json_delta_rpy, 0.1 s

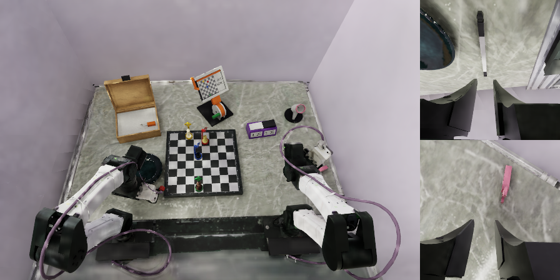R 218 -396 74, 45 -69 -57, -84 -54 -1, 34. L 146 327 68, 3 18 -98, -97 24 2, 25. Camera -173 22 953, 52 -4 -86, -4 -100 2

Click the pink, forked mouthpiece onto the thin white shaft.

{"right": {"position": {"x": 1.6, "y": -6.3, "z": -2.3}, "rotation": {"roll": -0.2, "pitch": -0.4, "yaw": -0.5}}, "left": {"grip": 0.29}}
